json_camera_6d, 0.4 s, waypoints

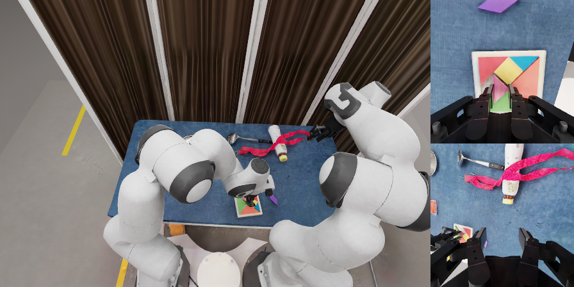R 444 -21 1042, -37 50 78, 91 2 42, 50. L 155 266 1122, -2 56 83, 11 82 -56, 21. Camera 1111, 2 -56 -83
{"right": {"position": [0.444, -0.021, 1.042], "rotation": [-0.196, -0.863, 0.465, 0.909, 0.017, 0.416], "gripper": 0.050}, "left": {"position": [0.155, 0.266, 1.122], "rotation": [0.993, -0.079, 0.083, 0.112, 0.823, -0.557], "gripper": 0.021}}

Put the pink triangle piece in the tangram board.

{"right": {"position": [0.443, -0.021, 1.042], "rotation": [-0.197, -0.863, 0.465, 0.909, 0.017, 0.416], "gripper": 0.050}, "left": {"position": [0.155, 0.267, 1.126], "rotation": [0.993, -0.079, 0.084, 0.113, 0.822, -0.558], "gripper": 0.000}}
